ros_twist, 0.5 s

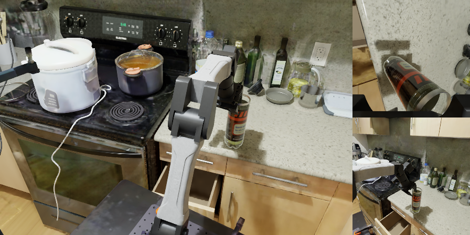R 517 13 644, 48 4 -87, 87 8 49, 43. Camera -316 -201 1189, 71 40 -58, 49 -87 0

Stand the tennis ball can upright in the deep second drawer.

twist: {linear: {x: -0.017, y: -0.003, z: 0.002}, angular: {x: -0.02, y: 0.07, z: 0.00}}
gripper: {position: 0.037}
